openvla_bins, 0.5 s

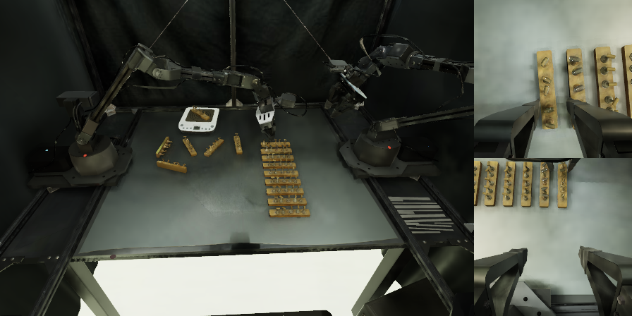R 319 -163 894, -57 65 50, -3 -63 78, 54. L 129 -83 974, 39 75 54, -7 60 -79, 28. Camera 588, -1 -79 -62

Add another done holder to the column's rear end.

128 128 128 128 128 128 255 73 128 128 132 163 160 211
